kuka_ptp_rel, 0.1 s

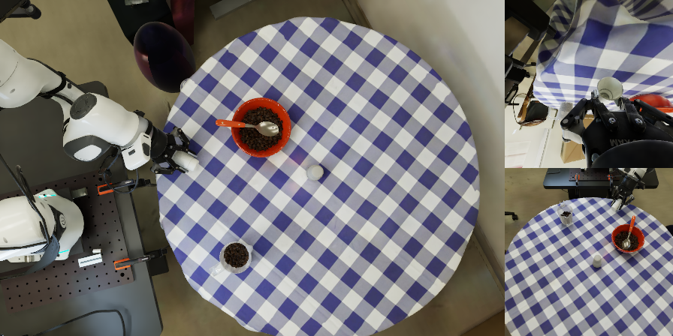R joints 94 54 -32 -154 68 194 49, 367 81 41, 48 -45 -75, 69 73 0, 40. Camera 512 -52 1332, 1 6 -100, 97 -25 0

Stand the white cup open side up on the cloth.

PTP_REL {A1 -1.37, A2 -0.55, A3 0.89, A4 -0.17, A5 -0.57, A6 1.44, A7 0.24}
GRIP(0.0)
